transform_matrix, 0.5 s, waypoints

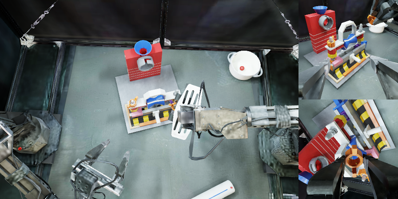R 77 -47 212, 43 14 -89, -88 28 -38, 24. L -58 124 211, 88 -46 -10, -45 -89 6, 59. Camera -180 24 943, 36 2 -93, 5 -100 0
right matrix: -0.201 -0.882 0.425 0.077 -0.948 0.284 0.141 -0.047 -0.245 -0.375 -0.894 0.212; gripper: 0.024
left matrix: 0.114 -0.453 0.884 -0.058 0.009 -0.889 -0.457 0.124 0.993 0.060 -0.097 0.211; gripper: 0.059

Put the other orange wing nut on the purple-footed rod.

right matrix: -0.470 -0.881 0.052 0.142 -0.882 0.471 0.011 -0.052 -0.034 -0.041 -0.999 0.205; gripper: 0.000
left matrix: 0.086 -0.456 0.886 -0.057 0.004 -0.889 -0.458 0.126 0.996 0.043 -0.075 0.211; gripper: 0.060
